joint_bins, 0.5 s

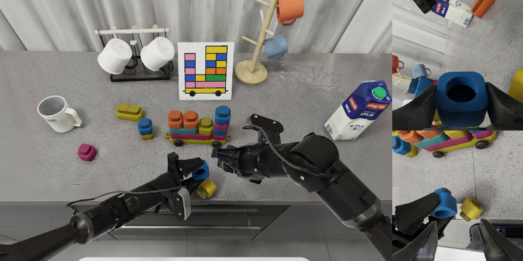R joints 36 74 -79 5 67 47, 241 -82 190, 37 38 -84, -6 -90 -44, 46. L joints -44 81 -32 28 -39 45, 261 -10 109, 54 -82 -18, -43 -9 -90, 41. Camera -3 5 697, 55 -1 -84, 0 -100 1

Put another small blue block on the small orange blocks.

128 128 128 128 128 128 121 135 135 118 162 117 170 0
